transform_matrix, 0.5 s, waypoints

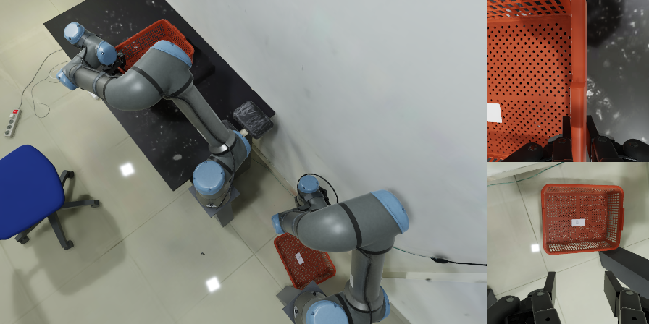R 264 -18 566, -7 -25 -97, -25 -93 26, 47. L 18 1006 808, 26 0 -97, -97 -1 -26, 15. Camera -105 -21 1969, 22 26 -94, 77 -64 0
right matrix: 0.966 -0.248 -0.071 0.264 -0.258 -0.934 -0.249 -0.018 -0.004 0.259 -0.966 0.566; gripper: 0.047
left matrix: 0.005 -0.966 0.257 0.018 -1.000 -0.005 0.000 1.006 0.002 -0.257 -0.966 0.808; gripper: 0.015

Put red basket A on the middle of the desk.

right matrix: 0.966 -0.248 -0.071 0.266 -0.258 -0.933 -0.251 -0.018 -0.004 0.261 -0.965 0.535
left matrix: 0.003 -0.966 0.258 0.018 -1.000 -0.003 0.002 1.007 -0.001 -0.258 -0.966 0.815; gripper: 0.046
